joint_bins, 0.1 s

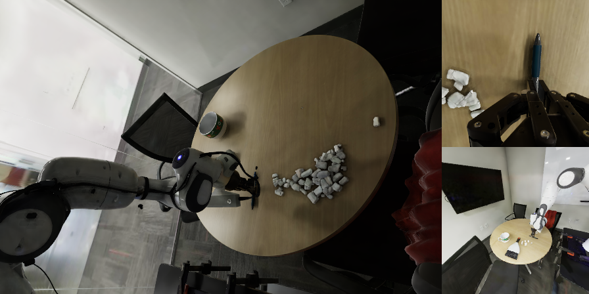R joints -6 47 0 -125 2 171 -9, 500 -59 19, -2 0 -100, 0 100 0, 10. Camera 291 -615 741, 37 67 -64, 12 -72 -68

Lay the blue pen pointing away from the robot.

128 128 128 128 129 128 127 1
